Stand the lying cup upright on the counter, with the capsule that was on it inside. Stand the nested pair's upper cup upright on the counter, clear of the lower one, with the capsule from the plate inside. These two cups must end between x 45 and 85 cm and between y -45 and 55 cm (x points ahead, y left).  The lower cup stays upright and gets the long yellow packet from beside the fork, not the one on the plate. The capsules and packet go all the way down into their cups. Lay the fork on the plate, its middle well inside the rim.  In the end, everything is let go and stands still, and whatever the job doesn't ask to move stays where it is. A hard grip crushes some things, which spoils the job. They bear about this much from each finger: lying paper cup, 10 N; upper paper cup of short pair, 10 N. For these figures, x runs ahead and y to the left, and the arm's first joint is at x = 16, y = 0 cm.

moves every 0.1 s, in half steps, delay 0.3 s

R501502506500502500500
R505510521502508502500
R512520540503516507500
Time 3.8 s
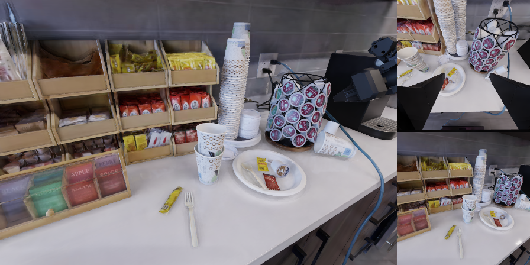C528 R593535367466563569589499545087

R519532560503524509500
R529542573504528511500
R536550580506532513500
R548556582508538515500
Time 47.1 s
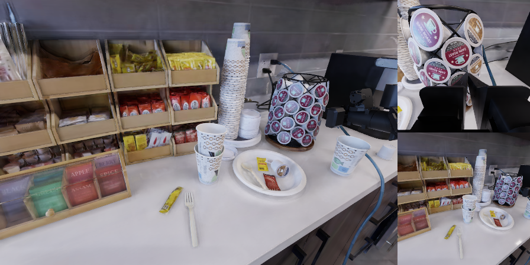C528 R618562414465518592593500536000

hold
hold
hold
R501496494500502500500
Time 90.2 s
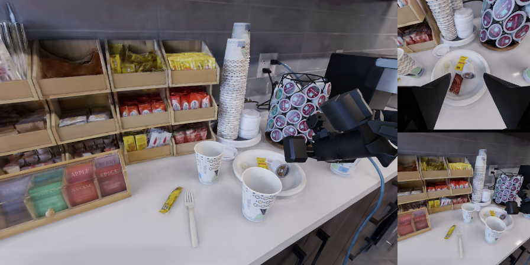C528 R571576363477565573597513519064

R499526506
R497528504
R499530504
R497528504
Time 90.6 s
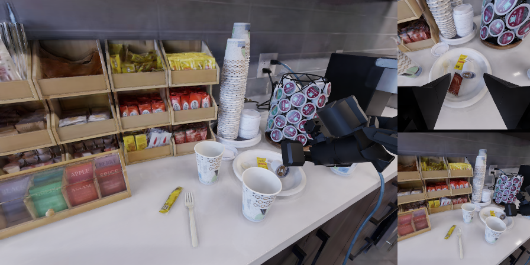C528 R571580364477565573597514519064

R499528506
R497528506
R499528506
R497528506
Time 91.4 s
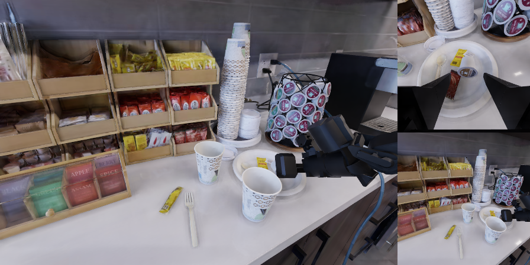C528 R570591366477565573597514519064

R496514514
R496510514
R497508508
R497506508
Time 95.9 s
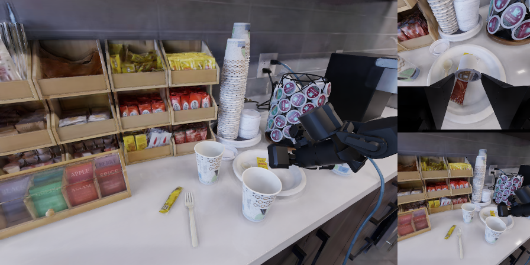C528 R564586369475568569597517518048

R447468478472502510500
R446464469468504509500
R449460464466506509500
R452456456467506507500
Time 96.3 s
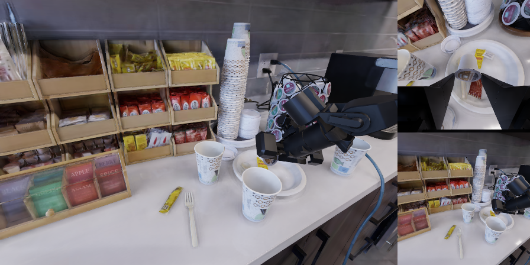C528 R553581366470576557595527514048

R459454451467506505500
R466454448465508505500
R474454443465510503500
R481456442467512501500
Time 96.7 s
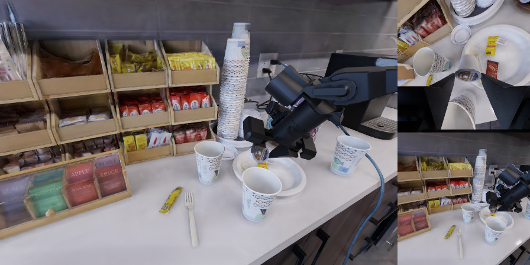C528 R543573359468586540594534503048

R485456441470510499500
R491460442470510497500
R496462447472510498500
R502466450476510496500
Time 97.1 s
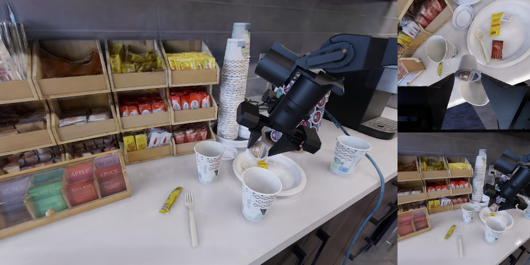C528 R538563347469592522593534488048

R503470456480508497500
R504478464482506497500
R504486474488506498500
R502494484492504497500
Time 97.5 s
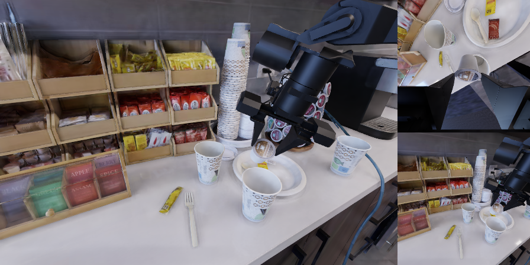C528 R537556337472596508593529476048

R501498494
hold
hold
hold
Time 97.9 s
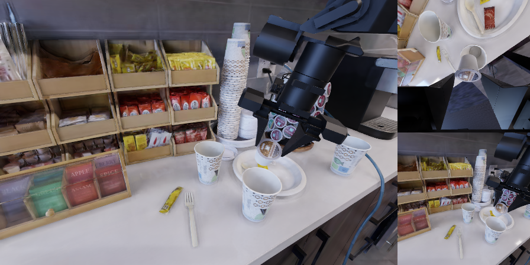C528 R537553332473596502592526471048

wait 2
R500506500
R502514500498500498500
R500522500497500493500
R500524500497500491500
R500528500495500491500
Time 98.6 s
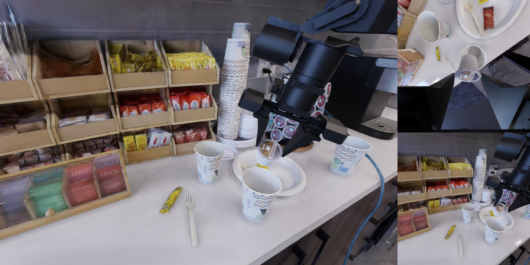C528 R538554332474597501592525470048

R502528500495500491500
R502530500495500491500
R500530502497500493500
R500530502495500493500
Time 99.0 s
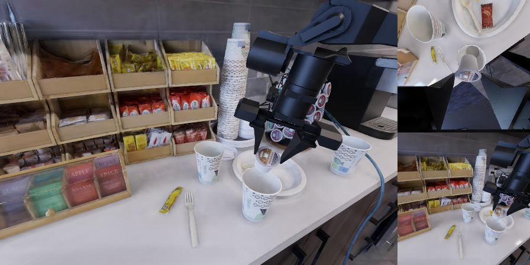C528 R538558332479598499593520470048

R499528504497500493500
R497528504497500491500
R495526503497500491500
R495528503495500493500
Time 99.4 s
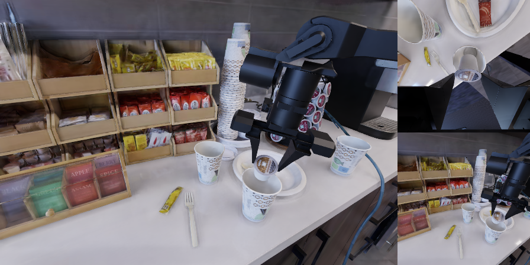C528 R538564333484599496594514469048

R497528504495500493500
R499528504497500493500
R500526502497500493500
R502524502497500493500
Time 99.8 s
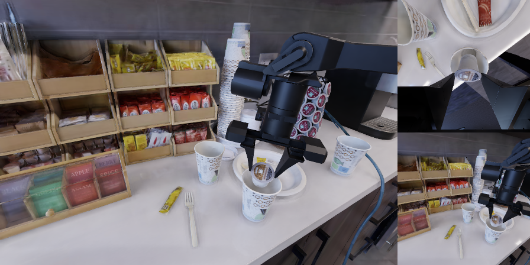C528 R537570333489599494595509469048

R503526505
R503524505499500496500
R503522505
R502518502
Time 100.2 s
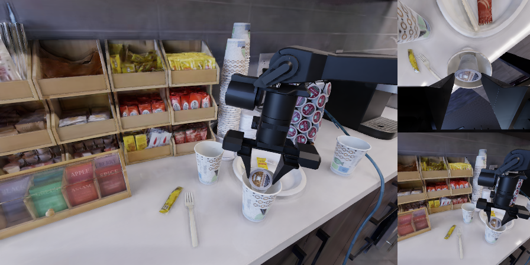C528 R537575334493599491595504469048

R502518502
R502514502
R502512502
R500506498500500500514
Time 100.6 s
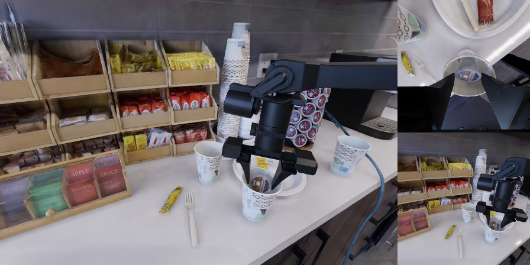C528 R538579334495599491595502469048

hold
hold
R502500500500500500496
hold
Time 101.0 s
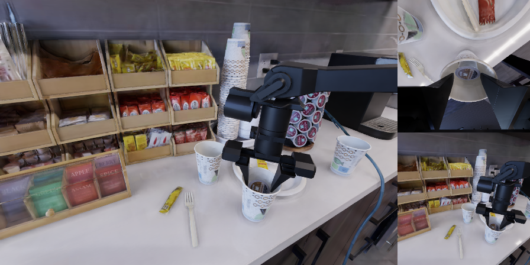C528 R538581335495599491595502469052

hold
hold
hold
hold
